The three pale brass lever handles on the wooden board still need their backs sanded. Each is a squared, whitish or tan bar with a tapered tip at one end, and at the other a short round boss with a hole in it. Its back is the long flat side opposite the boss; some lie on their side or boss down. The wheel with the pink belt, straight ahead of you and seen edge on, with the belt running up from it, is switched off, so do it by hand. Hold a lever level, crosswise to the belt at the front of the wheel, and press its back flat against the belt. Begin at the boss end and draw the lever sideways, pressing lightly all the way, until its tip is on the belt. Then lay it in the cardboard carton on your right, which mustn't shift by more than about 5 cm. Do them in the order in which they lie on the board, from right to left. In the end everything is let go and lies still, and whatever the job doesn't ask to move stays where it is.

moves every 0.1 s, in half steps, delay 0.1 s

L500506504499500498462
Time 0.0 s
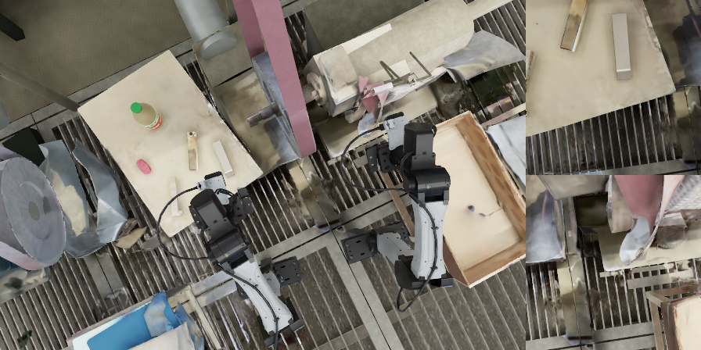C586 R580795290485587546595500531098 L473796256487589544595499531098

L498512508496500498462
L494542529487498494482
L490568550480496491500
L487604575471494487500
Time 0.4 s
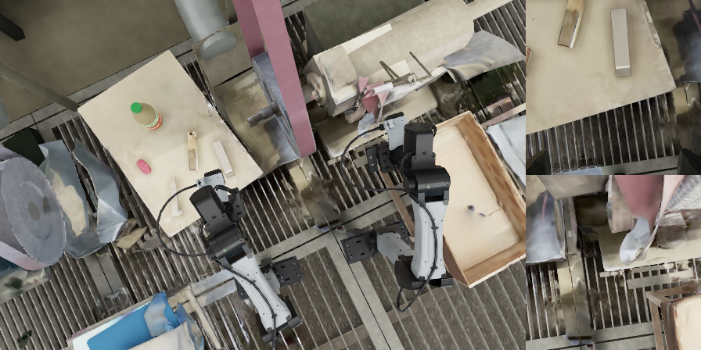C586 R580795290485587546595500531098 L473799258489591540595498531061

L484622586465492484500
L483630592461492486500
L482628595461490489500
L478606597468492493500
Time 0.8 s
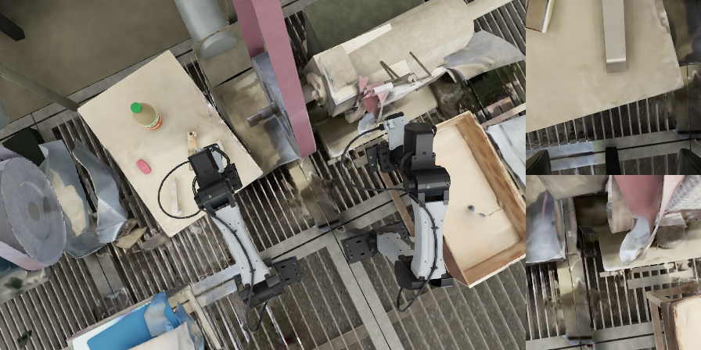C586 R580795290485587546595500531098 L471826273500599513594496533061

L477592595473492498500
L482572576479492501500
L486556562482494501500
L490526541490496503500
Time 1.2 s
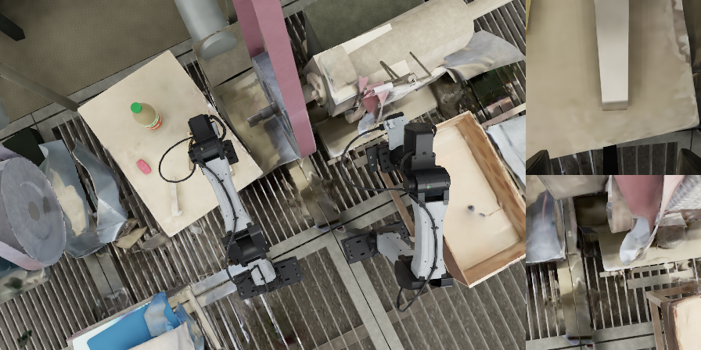C586 R580795290485587546595500531098 L469842285503600496594498535061

L491508531
L492496519
L495492515
L496494512
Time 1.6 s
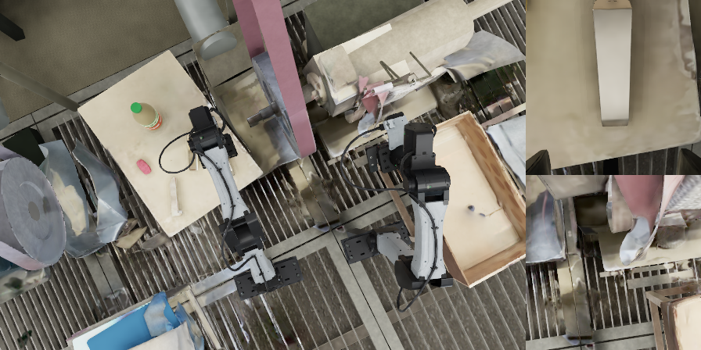C586 R580795290485587546595500531098 L468844288502600495593500536061

L497494511
L497494511
L497494511
L499496510
L500500507
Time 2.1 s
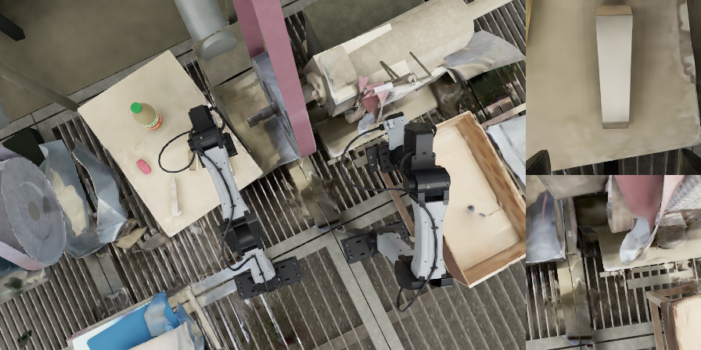C586 R580795290485587546595500531098 L468843289501600496593500536061

hold
hold
hold
hold
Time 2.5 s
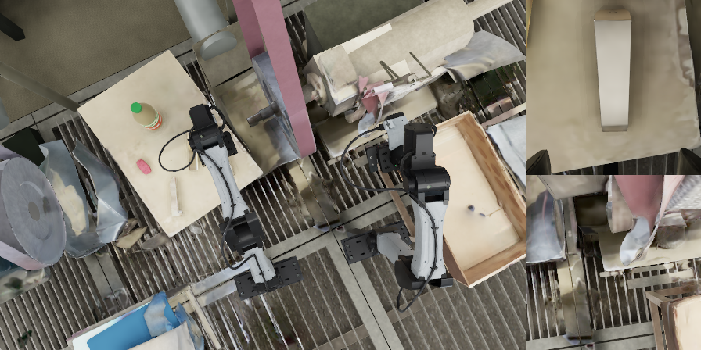C586 R580795290485587546595500531098 L468843289501600496593501536061

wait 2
L498508501500500500524
L498516504500500500524
L496546512499500498511
L492574519
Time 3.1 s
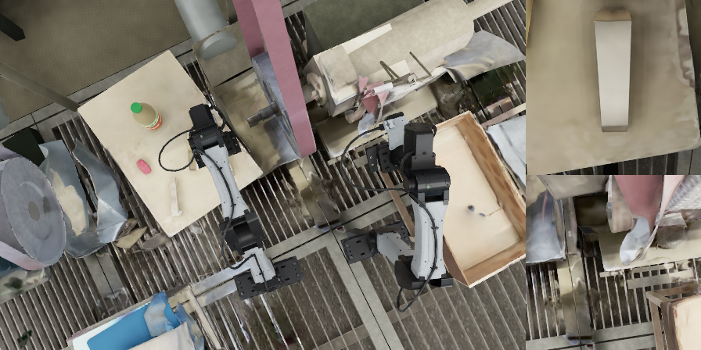C586 R580795290485587546595500531098 L467844291501600497593501537084

L493598520
L496608512491500496500
L499598510493498497500
L500584507
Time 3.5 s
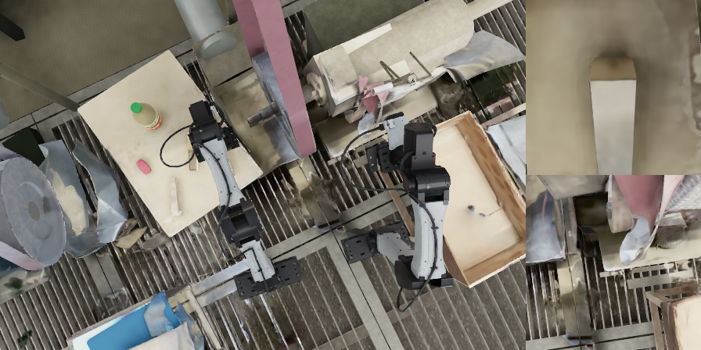C586 R580795290485587546595500531098 L465859296501600497593501537084

L501562502
L502550499
L504536495
L505528492
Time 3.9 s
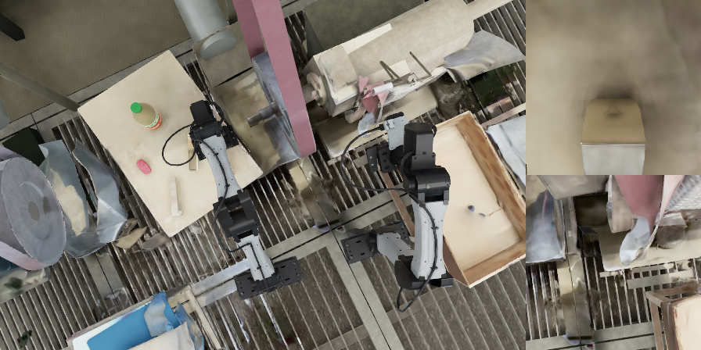C586 R580795290485587546595500531098 L465866298501600497593501537084

L506520490
L506518490
L506518490
L506518490
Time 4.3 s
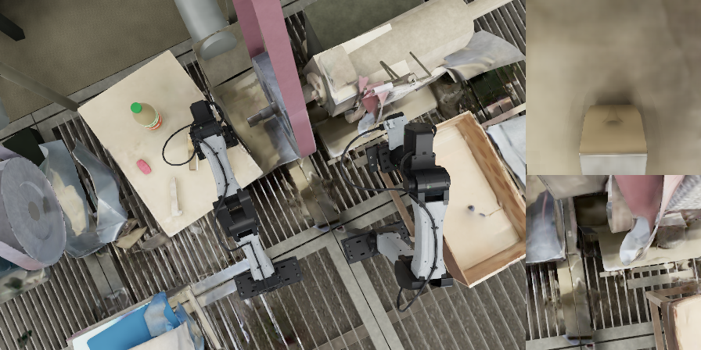C586 R580795290485587546595500531098 L465867297501600496593501537084

L505514492
L502508496
hold
hold
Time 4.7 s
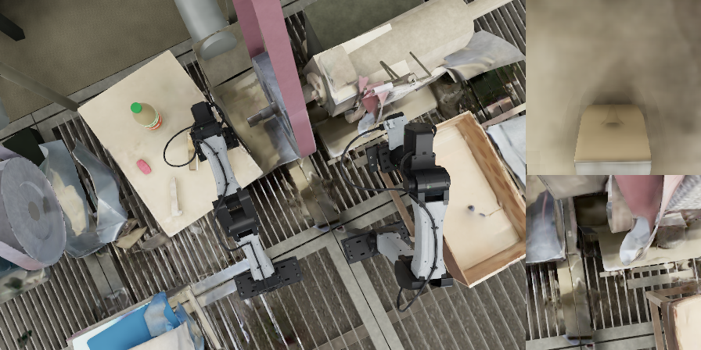C586 R580795290485587546595500531098 L465868296501600495593501537084

hold
hold
R500500500500500500473 L500500500500500500460
R500500500500500500474 L500500500500500500460
R500500500500500500487 L500500500500500500460
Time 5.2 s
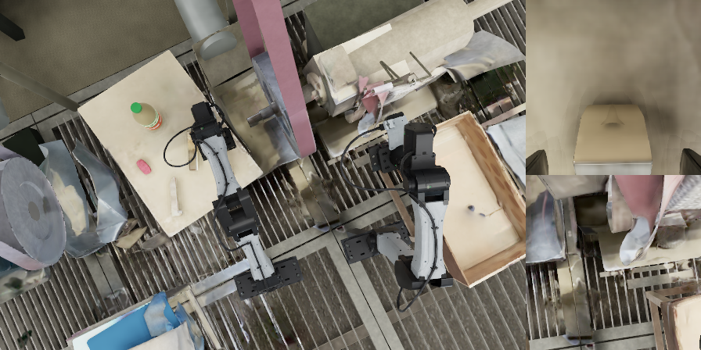C586 R580795290485587546595500531079 L465869296501600495593501537054

L500500500500500500460
L500500500500500500468
L500500500500500500474
L500500500500500500474
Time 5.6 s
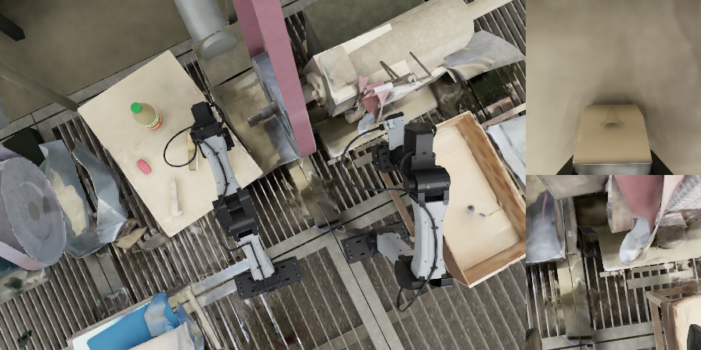C586 R580795290485587546595500531072 L465869296501600495593501537027

L500500500500500500474
R498504497497500502500 L500492500
R499510494496500505500 L500484500
R491534477483504515500 L500452500
R485554463473506525500 L498422504
R476572440457514542500 L499402510510502501490
R466580427448520554500 L495394524521504504490
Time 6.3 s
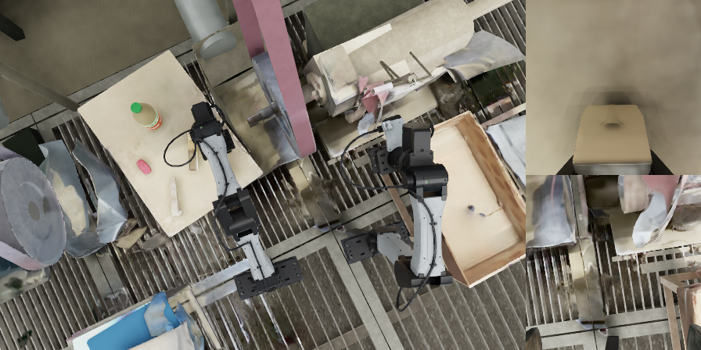C586 R579802286481591536595509529072 L466866294503599490593501537027

R455576424440526564500 L510404508532510499490
R447568427436532568500 L520402498543516498490
R440552438435538571500 L539398484559526493490
R436544447434542572500 L553400475567536488490
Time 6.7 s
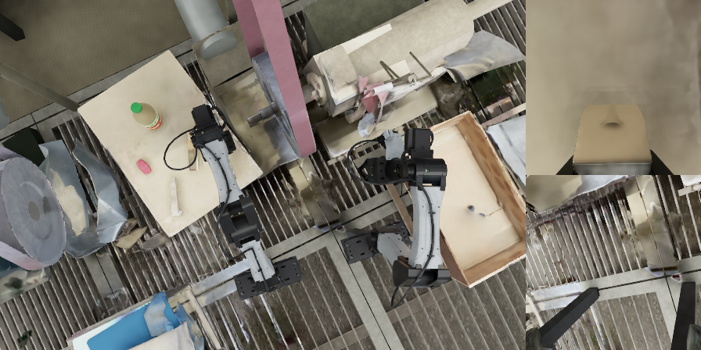C586 R575817273458591508591541506072 L468861293504600500594497534027

R435528465432548573500 L568404466574546484490
R436516478429552573500 L576408459580552482490
R441502498432554569500 L590406456589562484490
R443494510434554565500 L604404456594570486490
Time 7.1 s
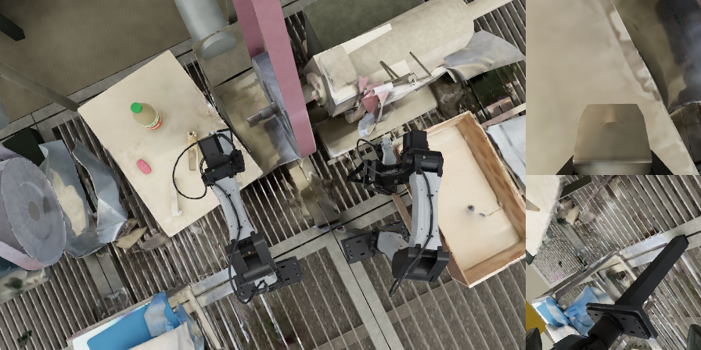C586 R567825266431571489570563466072 L478855286512594533598483511027

R454486520447548555500 L616400461598576488490
R464482526457542544500 L622400462601580489490
R479482527473530533500 L628402461600582492490
R487484522483522522500 L633402458601584493490
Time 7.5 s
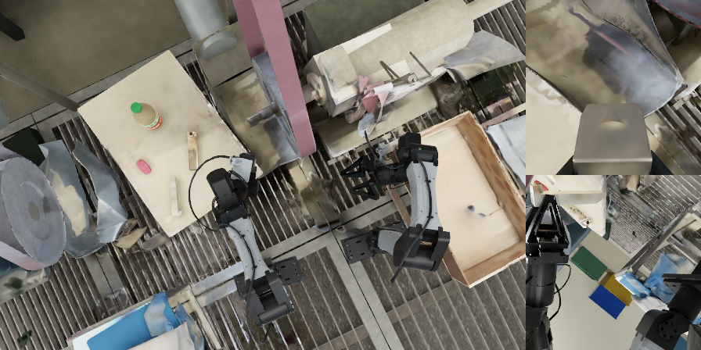C586 R560826267413548489543562434072 L496847278535567566593485466027

R493488516490514515500 L635404457598582497490
R497492511494510510500 L637406456595580499490
R499494510497508507500 L633412453584574501490
R501496509497508507500 L625422451575570502490
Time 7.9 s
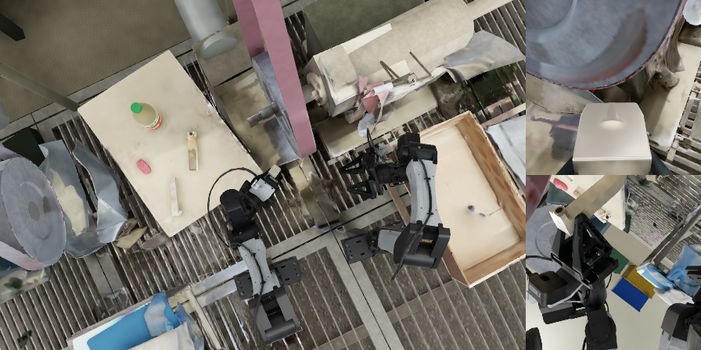C586 R559825268411544490538561431072 L514839274558534574575512435027

R501496509499506505500 L611430452568562504490
R500498507498504504500 L602438453563558504490
R500500504 L597452456556552504490
L592462459551548504490
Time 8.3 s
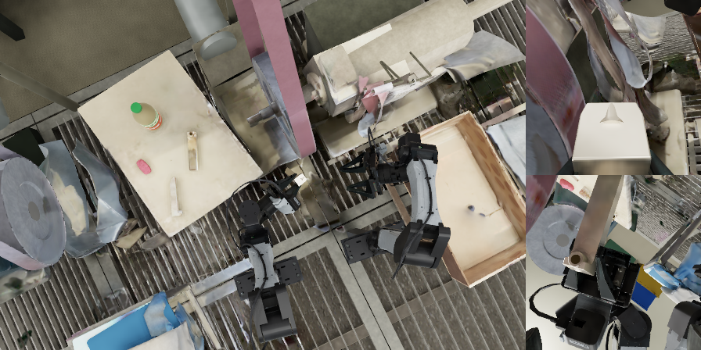C586 R559824269410542492535561429072 L531830268577510563553543427027

L579468465543542505490
L567470472536534506490
L543472482529524506490
L526472489526516505490
